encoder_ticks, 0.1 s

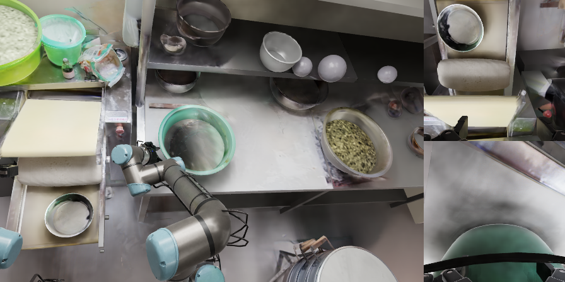R joints 108 -71 113 -139 -131 79, 537 -180 118, 29 -60 -75, 90 44 0, 88. L joints 72 -125 112 -103 -82 -16, 380 357 413, 47 -1 -88, 1 100 0, 87. Camera -1 0 1341, 43 -29 -85, -13 -96 26
3274,1237,3339,464,554,2948,88,2865,623,3319,873,1115,1867,87

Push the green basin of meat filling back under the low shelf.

3257,1246,3348,432,557,2925,88,2865,623,3319,873,1115,1867,87
